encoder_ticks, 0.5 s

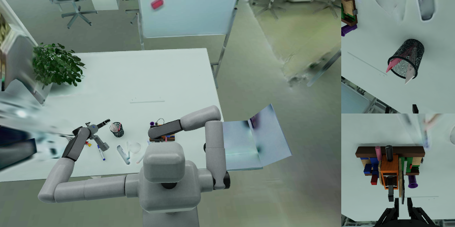R joints 110 3 -119 -103 -8 15 63, 408 59 169, 50 1 -87, 3 100 2, 15. L joints -93 92 106 -99 52 -32 -14, 474 409 199, 67 -23 -70, -21 86 -47, 46. Camera -170 4 1345, 51 -3 -86, -6 -100 0
3297,2086,696,880,1953,2219,2762,15,994,3095,3249,921,2643,1686,1891,46

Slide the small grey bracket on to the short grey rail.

3304,2083,691,880,1957,2220,2759,16,1032,3133,3282,1000,2713,1762,1835,41
